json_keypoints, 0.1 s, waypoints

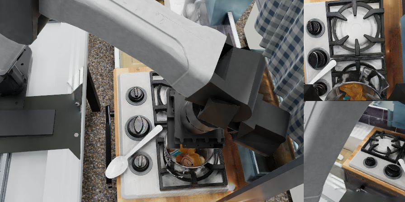R 367 -183 215, -3 29 -96, 100 -6 -4, 43. Camera 280 -356 745, 4 46 -89, 100 -8 1
{"arm": {"points": [370.0, -218.1, 329.8, 335.7, -181.5, 216.4, 398.3, -185.0, 213.7]}}

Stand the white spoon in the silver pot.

{"arm": {"points": [360.6, -212.6, 355.5, 325.6, -175.7, 242.5, 387.6, -179.3, 239.2]}}
